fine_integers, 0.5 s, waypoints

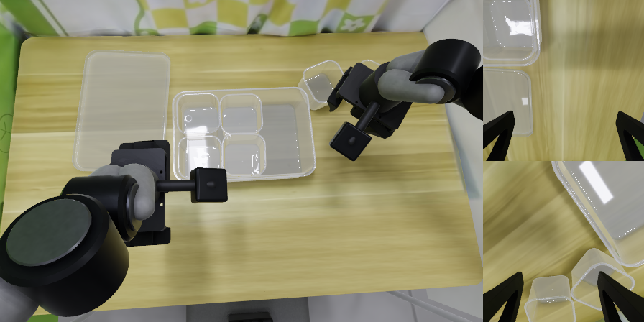R 427 -157 139, -1 3 -100, 59 81 2, 64. L 296 178 172, -2 0 -100, -100 -1 2, 89. Camera 254 71 623, 20 -6 -98, -5 -100 5
42694,-15711,13926,-9738,-29700,-428,6420,29649,17809,17246,22233,-22074,-199,8938

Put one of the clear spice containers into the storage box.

45945,-15579,13256,-12085,-28982,-279,5827,29862,17910,17263,22236,-22078,-195,8938
